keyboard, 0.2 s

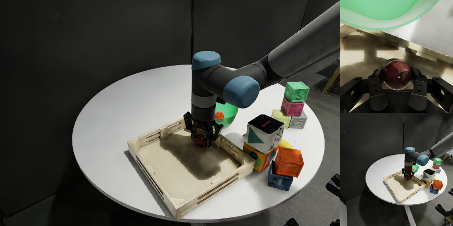R 86 519 575, 0 100 0, 80 0 -61, 47. Camera 555, -3 57 82, 100 5 0

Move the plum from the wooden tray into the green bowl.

> r13 x40
